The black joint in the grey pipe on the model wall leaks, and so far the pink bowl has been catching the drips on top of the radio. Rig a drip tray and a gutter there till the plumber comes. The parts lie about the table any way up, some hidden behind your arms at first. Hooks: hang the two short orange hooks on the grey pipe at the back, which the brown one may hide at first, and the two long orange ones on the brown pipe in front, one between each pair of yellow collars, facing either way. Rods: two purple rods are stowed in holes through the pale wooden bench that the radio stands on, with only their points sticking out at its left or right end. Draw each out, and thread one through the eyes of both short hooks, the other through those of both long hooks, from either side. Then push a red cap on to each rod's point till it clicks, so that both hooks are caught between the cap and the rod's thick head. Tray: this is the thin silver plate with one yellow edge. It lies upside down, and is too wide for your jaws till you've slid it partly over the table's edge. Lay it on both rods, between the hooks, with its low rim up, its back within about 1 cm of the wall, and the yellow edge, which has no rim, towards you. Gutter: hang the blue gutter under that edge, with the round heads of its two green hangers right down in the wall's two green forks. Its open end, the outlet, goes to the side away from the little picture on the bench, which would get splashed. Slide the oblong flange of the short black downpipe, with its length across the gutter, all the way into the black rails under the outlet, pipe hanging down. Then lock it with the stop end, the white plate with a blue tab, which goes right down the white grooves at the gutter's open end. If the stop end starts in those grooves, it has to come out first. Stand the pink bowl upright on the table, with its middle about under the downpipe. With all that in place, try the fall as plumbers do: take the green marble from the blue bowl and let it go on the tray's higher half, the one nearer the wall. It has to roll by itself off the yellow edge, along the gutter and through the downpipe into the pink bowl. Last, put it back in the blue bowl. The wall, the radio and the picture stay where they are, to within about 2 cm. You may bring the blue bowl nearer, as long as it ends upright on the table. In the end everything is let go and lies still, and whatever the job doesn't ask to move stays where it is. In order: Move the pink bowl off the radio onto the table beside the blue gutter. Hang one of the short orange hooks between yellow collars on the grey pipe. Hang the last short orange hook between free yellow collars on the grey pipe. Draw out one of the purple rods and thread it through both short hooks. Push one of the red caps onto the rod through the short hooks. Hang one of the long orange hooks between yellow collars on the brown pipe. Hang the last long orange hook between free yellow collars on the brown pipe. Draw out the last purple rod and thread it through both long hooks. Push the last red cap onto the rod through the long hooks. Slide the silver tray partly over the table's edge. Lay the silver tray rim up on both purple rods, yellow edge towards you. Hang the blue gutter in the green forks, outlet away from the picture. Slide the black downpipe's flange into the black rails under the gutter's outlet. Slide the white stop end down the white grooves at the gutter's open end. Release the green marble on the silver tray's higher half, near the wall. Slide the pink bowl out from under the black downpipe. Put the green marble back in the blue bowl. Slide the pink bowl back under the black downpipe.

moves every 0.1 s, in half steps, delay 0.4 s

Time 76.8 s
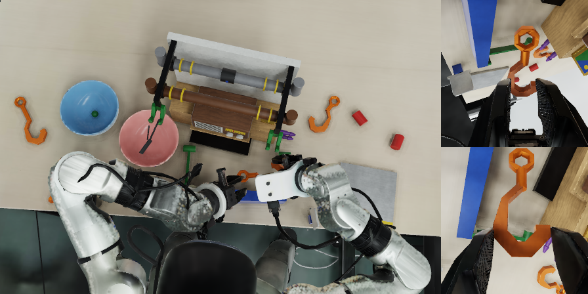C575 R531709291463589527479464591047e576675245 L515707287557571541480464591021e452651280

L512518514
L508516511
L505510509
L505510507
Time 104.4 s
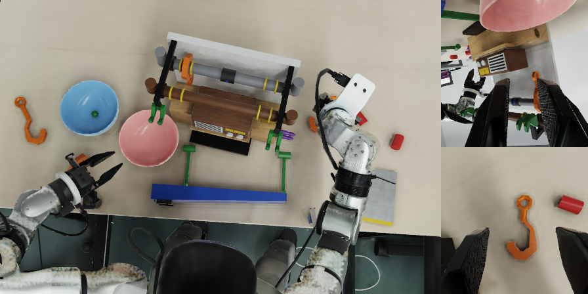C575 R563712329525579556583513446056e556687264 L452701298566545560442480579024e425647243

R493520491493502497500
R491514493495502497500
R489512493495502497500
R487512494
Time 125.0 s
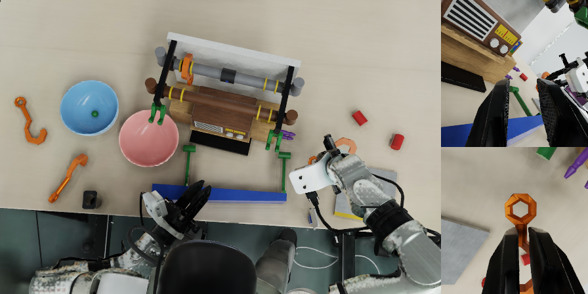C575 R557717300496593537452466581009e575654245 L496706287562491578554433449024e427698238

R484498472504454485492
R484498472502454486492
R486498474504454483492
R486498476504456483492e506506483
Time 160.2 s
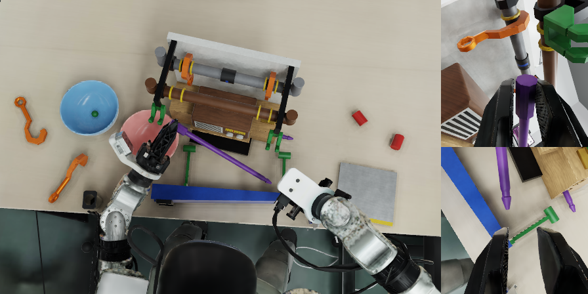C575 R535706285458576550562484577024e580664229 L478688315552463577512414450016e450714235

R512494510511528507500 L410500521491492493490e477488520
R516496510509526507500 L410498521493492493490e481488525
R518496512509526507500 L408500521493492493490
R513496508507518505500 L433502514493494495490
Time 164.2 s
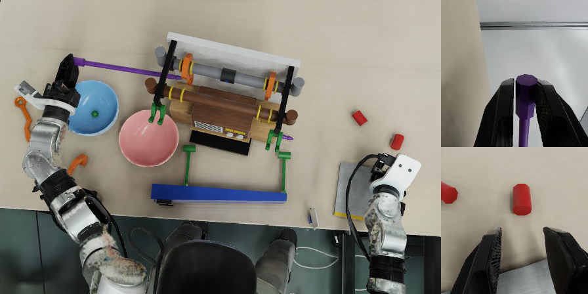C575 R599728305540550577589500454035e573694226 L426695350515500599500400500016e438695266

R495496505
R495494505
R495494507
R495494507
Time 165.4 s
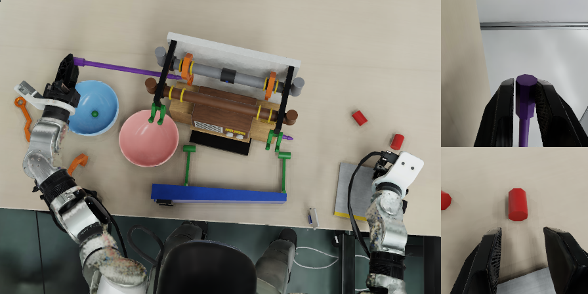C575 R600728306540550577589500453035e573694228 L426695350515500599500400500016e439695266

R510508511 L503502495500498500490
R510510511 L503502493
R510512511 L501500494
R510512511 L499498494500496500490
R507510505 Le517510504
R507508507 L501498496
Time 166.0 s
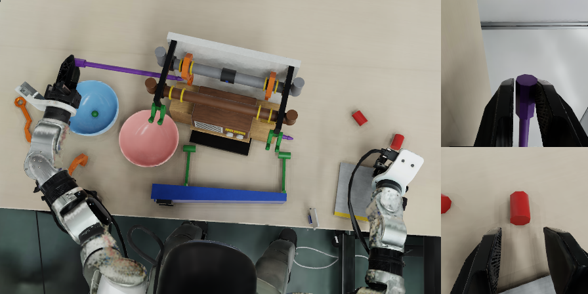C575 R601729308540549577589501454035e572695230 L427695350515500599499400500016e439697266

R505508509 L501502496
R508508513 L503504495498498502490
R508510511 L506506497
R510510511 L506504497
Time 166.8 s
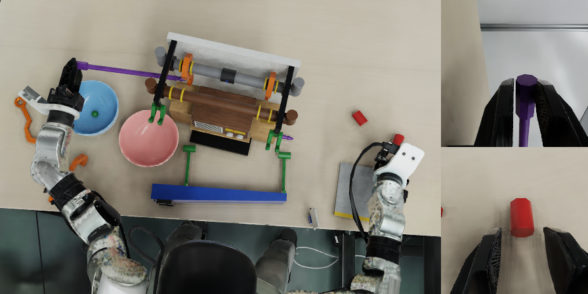C575 R603732313540549577589501454035e571695235 L427695348513500599499400500017e443700265

R507508507 L510502499
R505506503 L512500498
L514500498
L514498498e523508505
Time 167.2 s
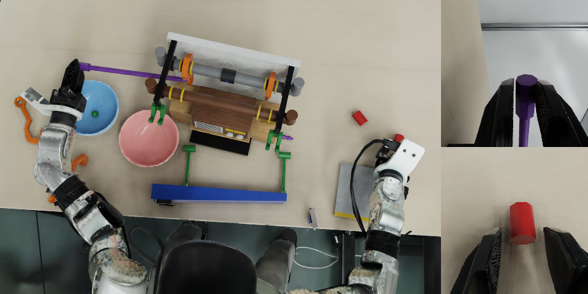C575 R604733315540549577589501453035e570695238 L429695348512500599499400500017e444701265

R498500502502500500474 L514500500e523508505
R498498502502500500474 L516500500
R498498502502500500486 L516502500
R500500500500500498490 L518500499
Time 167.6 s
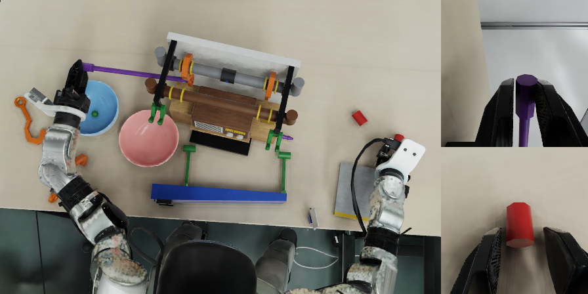C575 R605734315540550577588500453035e570695239 L431695347512499599498400500017e446703265

R500500500500500498490 L518502499
R500500500500500500489 L518504499
L518504499
L518504499
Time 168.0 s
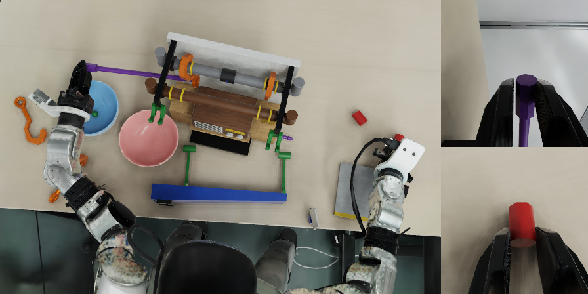C575 R604734315540549577588501453021e570696239 L433695347512499599498400499017e449704265

L518502501
L518502501
L520504501
L520504501
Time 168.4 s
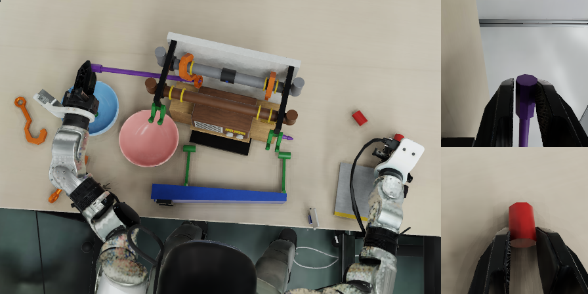C575 R604734315540549577589500454021e570696239 L435695347512499599498400499017e452705265

L521504503
L523504503
L523504503
L523504503
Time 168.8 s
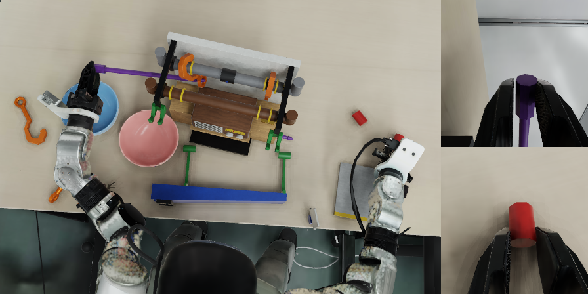C575 R604734315540549577589500454021e570696239 L437694346511498599498400499017e454706265

L525504503
L525504503
L525504503499504504490
L525504503499504504490
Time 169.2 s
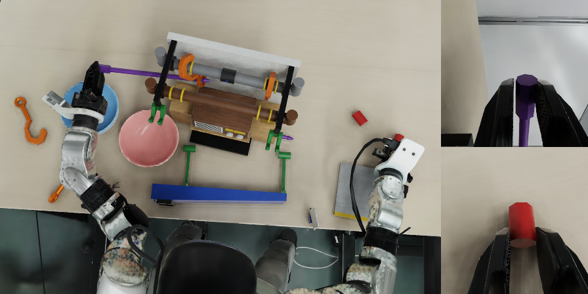C575 R604734315540549577589500454021e570696239 L440694346511499599498400499017e456707264

L525504503498504502490
L525504503
L525504503498504502490
L525504503496504503490
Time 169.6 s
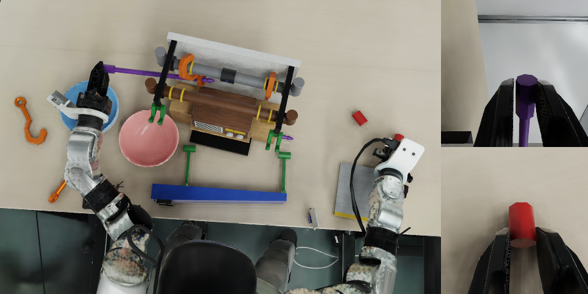C575 R604734315540549577589500454021e570696239 L442695346512499599498400499017e458707264

L527504502497504505490
L527502502
L527502502
L525502503498504502490
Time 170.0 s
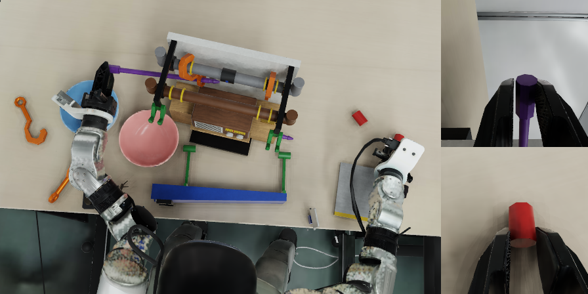C575 R604734315540549577589500454021e570696239 L445695346512499599498400499017e459708264

L527502502
L527504502
L529502502
L527502502498504502490
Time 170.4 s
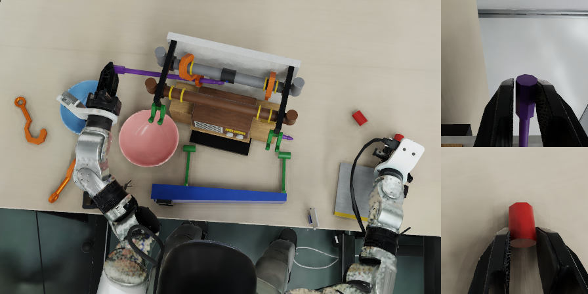C575 R604734315540549577589500454021e570696239 L447695346513499599498400499017e461708263

L527502502498506502490
L527502502499506504490
L531502502499506504490
L529502502
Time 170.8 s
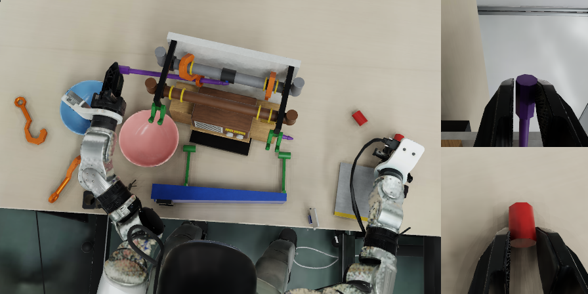C575 R604734315540549577589500454021e570696239 L450695346513499599498400499017e463709263

L529504502
L529504502
L529502502
L526502500
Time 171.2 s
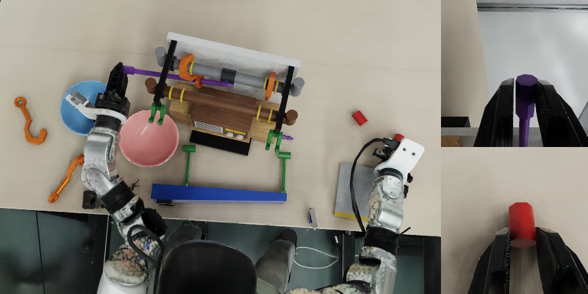C575 R604734315540549577589500454021e570696239 L452695346515499599498400499017e464709263

L528502500
L528502500500504502490
L529502502
L529502502498506502490
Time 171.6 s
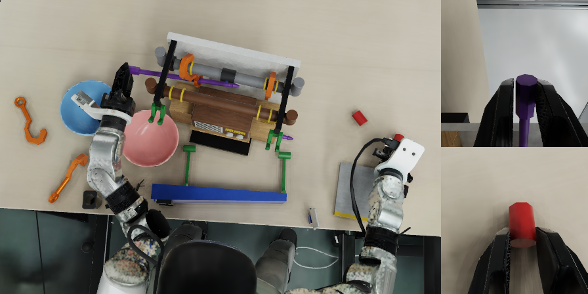C575 R604734315540549577589500454021e570696239 L455695346515499599498400500017e466709262

L528500500499506504490
L528500500501506504490
L532498499501506504490
L530500500
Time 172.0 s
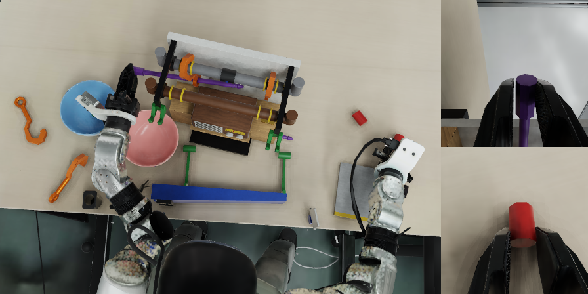C575 R604734315540549577589500454021e570696239 L457695345515499599498400500017e467709262

L530500500
L528502500
L528502500
Re500500500 L522500501e503502495
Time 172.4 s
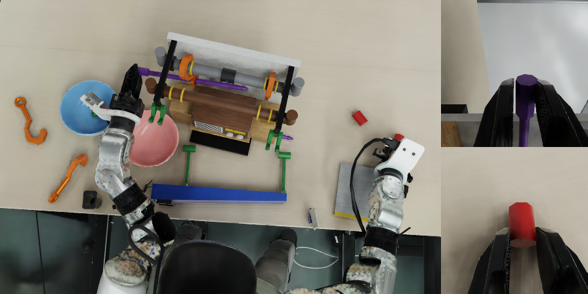C575 R604734315540549577589500454021e570696239 L460695345517499599499400499017e469709261

Re500500500 L518500501e495504495
L522500501
Re500500500 L522496501e499504494
L526498498
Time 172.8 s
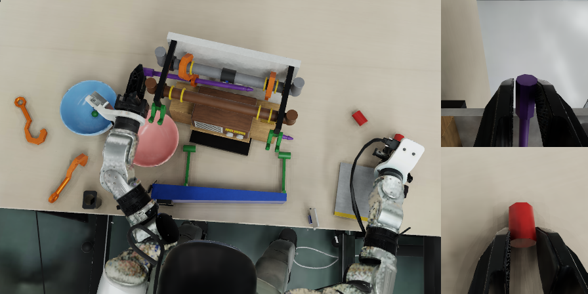C575 R604734315540549577589500454021e570696239 L462695345516500599499400500017e470710261

Re500500500 L524498499e499504494
L522498499
L520498501
L516498502
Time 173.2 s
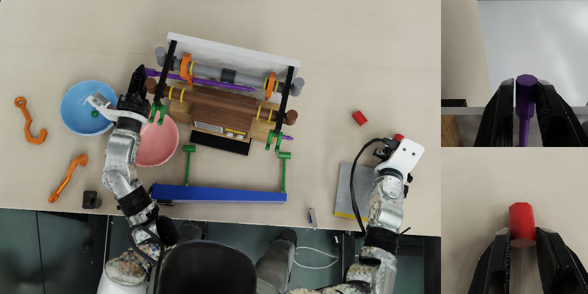C575 R604734315540549577589500454021e570696239 L463695345516500599500400500017e470710260

L516500502
L516500502
L512500500
L508500501
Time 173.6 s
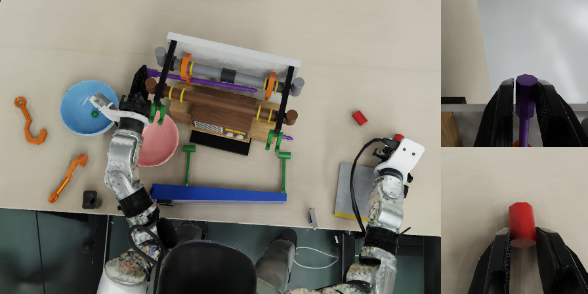C575 R604734315540549577589500454021e570696239 L464695345516500599500400500017e469711259

L504500499
hold
hold
hold
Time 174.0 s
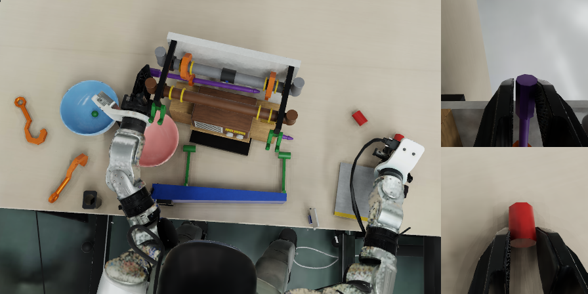C575 R604734315540549577589500454021e570696239 L465695345518500598500400500017e470711259

R500480500
R500458498
R494448499502496498490
R486452500501492496490
R470462504505480489490
R460472506508472483490
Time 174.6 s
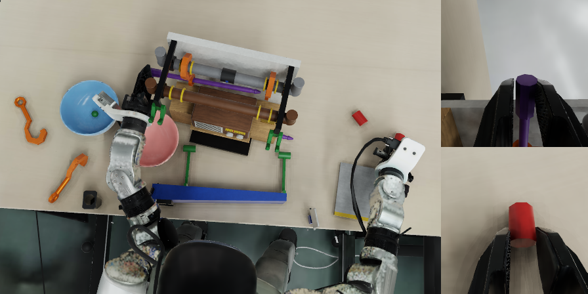C575 R605731315541549577589500454021e571695238 L465695345518500598500400500017e470711259

R455474509511466476490
R453472511512464474490
R453472511512464474490
R453474509510464474490
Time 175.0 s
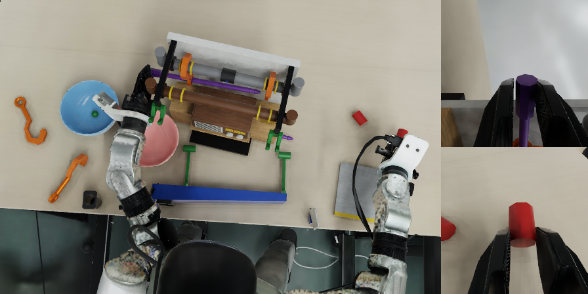C575 R601724315536545582592496462021e573693235 L465695345518500598500400500017e470711259

R453476509510464472490
R454476507510464472490
R454476507510464474490
R454478505510464474490
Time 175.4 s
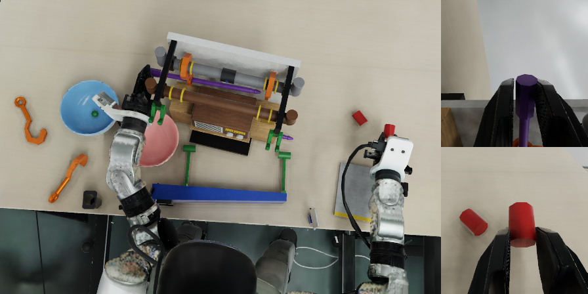C575 R592719317522534591597485482021e574692231 L465695345518500598500400500017e470711259

R452478505510464474490
R454478505510464472490
R456480504510464472490
R456478504510464474490
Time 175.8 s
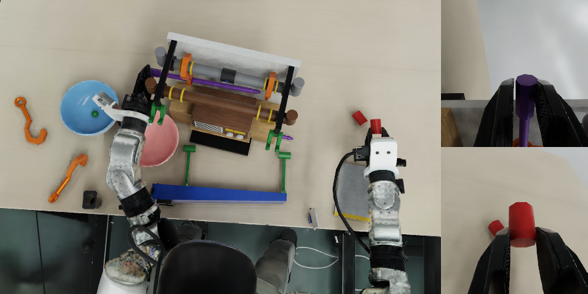C575 R584715319506526596596471502021e574691230 L465695345518500598500400500017e470711259

R456478504510464474490
R456480504510464474490
R456480504510466474490
R458480504510466474490
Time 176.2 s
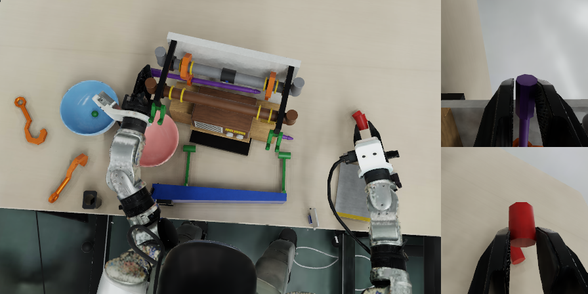C575 R576711320487519597588457520021e575690231 L465695345518500598500400500017e470711259

R456482502510466474490
R458482502510466474490
R456484502510464474490
R456484504509464477490
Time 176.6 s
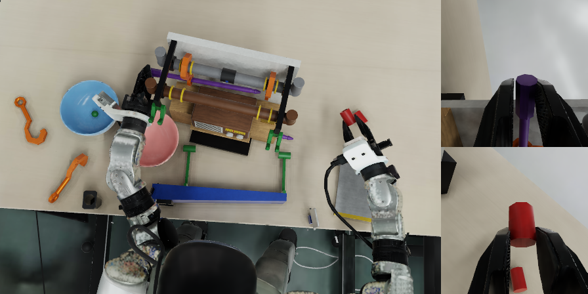C575 R567706321469516594574442534021e575689234 L465695345518500598500400500017e470711259

R458486502509466477490
R458486502509466477490
R458486502509466477490
R462488501509470477490
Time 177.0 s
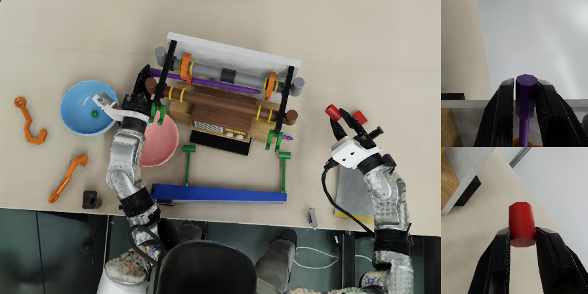C575 R559702323451515586555429544021e574688239 L465695345518500598500400500017e470711259

R474496500506478483490
R478498499504482487490
R480496501503484490490
R482494501503486490490
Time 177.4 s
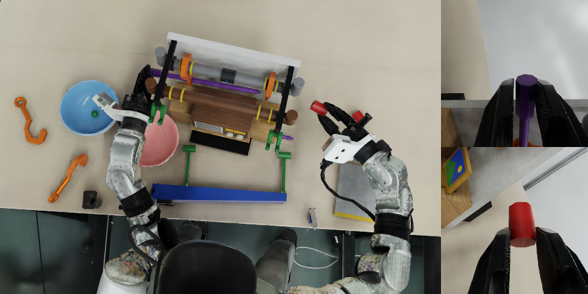C575 R551698324437518575534419548021e573687245 L465695345518500598500400500017e470711259

R484496500503486492490
R486498500503490493490
R486496502503490493490
R486496502501490494490
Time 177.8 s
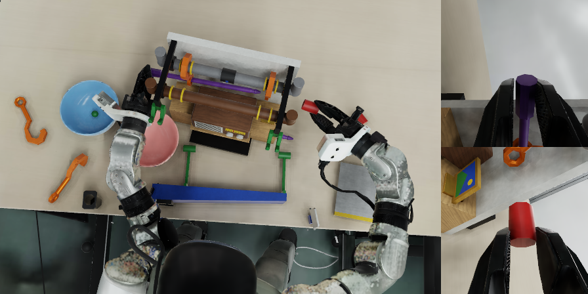C575 R547696324430521569522415549021e571685250 L465695345518500598500400500017e470711259

R486494502503490493490
R492498501501494496490
hold
hold
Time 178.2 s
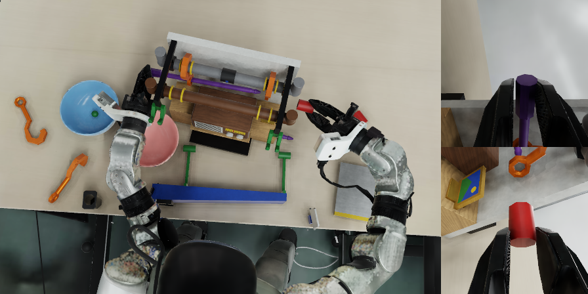C575 R545695324427523564515413548021e570684252 L465695345518500598500400500017e470711259

hold
hold
hold
hold
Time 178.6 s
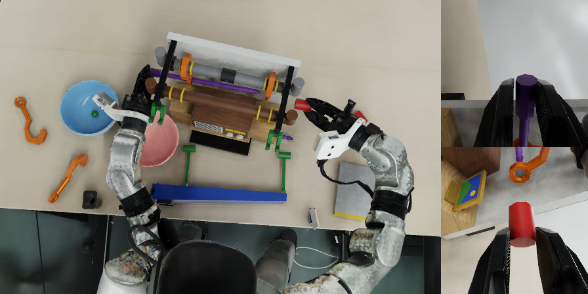C575 R544695324426524562511413548021e569684254 L465695345518500598500400500017e470711259

hold
R496506484497498492490
R494514471495496482490
R485526452492492469490
R478532445490490461490
R471536439490488457490
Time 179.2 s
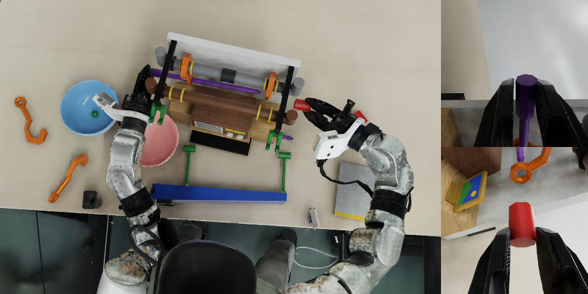C575 R544695324426526562510413548021e570683252 L465695345518500598500400500017e470711259

R469534440490488457490
R468536444490490457490
R468536448490490457490
R467538452490490457490
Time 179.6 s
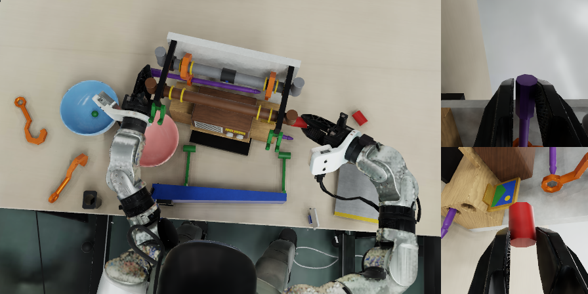C575 R542701314430544556490416553021e575681245 L465695345518500598500400500017e470711259

R467538456490492455490
R464538463490492455490
R461536469490492455490
R458536476490494455490
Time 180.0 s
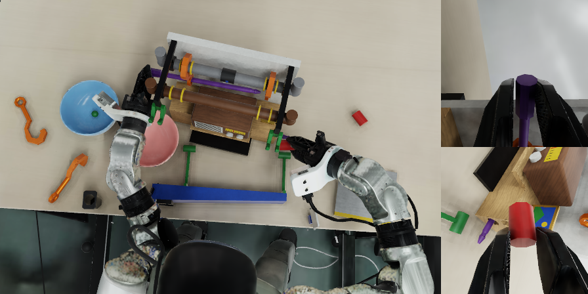C575 R535706304440564547465425557021e578677240 L465695345518500598500400500017e470711259

R456538478490494455490
R460536486490496459490
R462534489492498461490
R461534495492498461490
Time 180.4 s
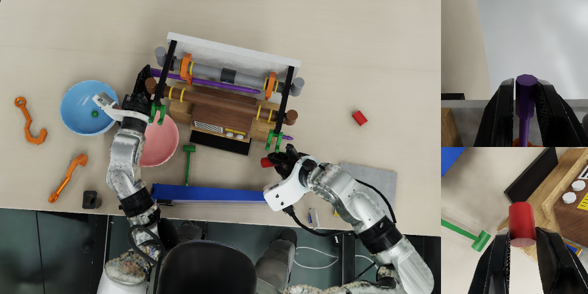C575 R527712298454581538443441557021e576677244 L465695345518500598500400500017e470711259

R455532498492496461490
R454532505492498461490
R455532509492498461490
R455532510493500463490e411476559
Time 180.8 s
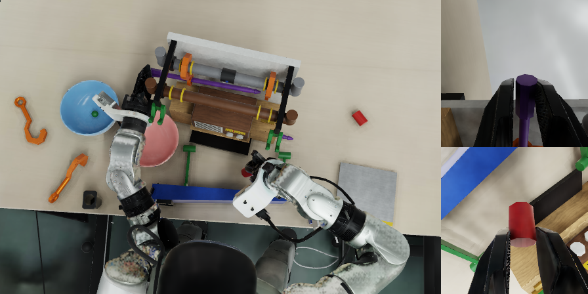C575 R517717295472591530428459556021e567680257 L465695345518500598500400500017e470711259

R455530512493500463490e408468550
R459530510493500467490
R460530506492500473490
R473520510495502479490
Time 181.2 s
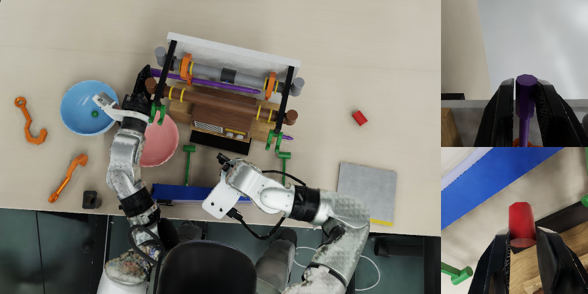C575 R505721295492596525417479552021e553681268 L465695345518500598500400500017e470711259

R487520510498502486490e459482508
R499522508501502494490e480482505
R501526504
R498524502
